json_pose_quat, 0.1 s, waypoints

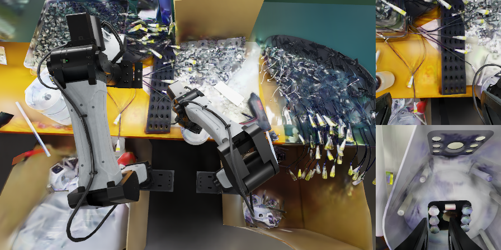R 211 -18 56, 6 -6 -100, -47 -88 2, 24. L 271 189 305, 45 -1 -89, 0 -100 1, 98. Camera -39 -12 829, 31 1 -95, 4 -100 0
{"right": {"position": [0.211, -0.018, 0.056], "rotation": [0.021, 0.970, -0.240, 0.034], "gripper": 0.024}, "left": {"position": [0.271, 0.189, 0.305], "rotation": [0.003, 0.973, 0.003, 0.231], "gripper": 0.098}}

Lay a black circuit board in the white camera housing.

{"right": {"position": [0.214, -0.017, 0.076], "rotation": [0.016, 0.969, -0.242, 0.036], "gripper": 0.025}, "left": {"position": [0.271, 0.189, 0.306]}}
